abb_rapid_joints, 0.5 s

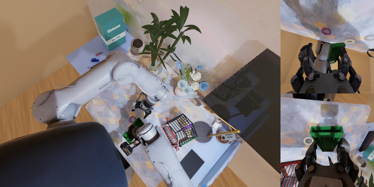R joints 16 -86 -35 -99 -103 -34 -28, 217 86 130, -33 28 -90, -26 89 37, 68. L joints -22 -81 71 -76 -100 37 -55, 311 186 99, -56 -11 -82, 49 -84 -22, 84. Camera 230 -11 1020, 15 33 -93, 91 -41 0
T_ROB_R: MoveAbsJ [16.4,-86.1,-34.5,-98.6,-102.6,-34.5,-27.7], vmax, fine, tool0;
T_ROB_R: g_MoveTo 67.8;
T_ROB_L: MoveAbsJ [-22.1,-80.6,71.5,-75.9,-100.0,37.3,-55.4], vmax, fine, tool0;
T_ROB_L: g_MoveTo 84.3;

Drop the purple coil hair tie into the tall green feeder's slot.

T_ROB_R: MoveAbsJ [16.7,-67.2,-36.0,-103.3,-95.0,-31.7,-32.9], vmax, fine, tool0;
T_ROB_R: g_MoveTo 51.7;
T_ROB_L: MoveAbsJ [-27.1,-76.2,70.5,-94.9,-95.5,24.4,-32.8], vmax, fine, tool0;
T_ROB_L: g_MoveTo 72.4;
